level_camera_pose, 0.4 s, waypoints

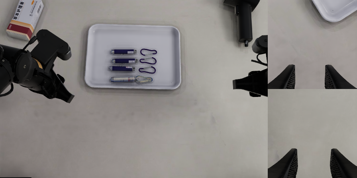R 302 720 261, -1 96 27, 100 -1 4, 38. L -178 738 270, 15 97 19, 82 -1 -57, 32. Camera 856, 1 94 33, 100 -1 0
R575680315499596527600499504038 L455685318515597519582499443032

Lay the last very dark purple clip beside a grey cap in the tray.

R575680315499596527600500504038 L456683318516596522583499444033
